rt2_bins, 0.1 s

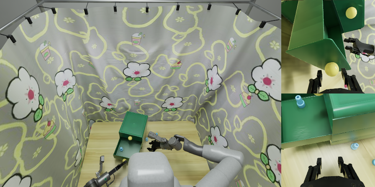R 379 -49 152, 27 61 -75, 91 -41 0, 38. L 272 145 116, 62 -76 -21, -9 -33 94, 45. Camera -81 47 1257, 68 -3 -73, -3 -100 1

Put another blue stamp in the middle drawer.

0 132 119 123 128 128 128 120 128 128 128 128 128 128 92
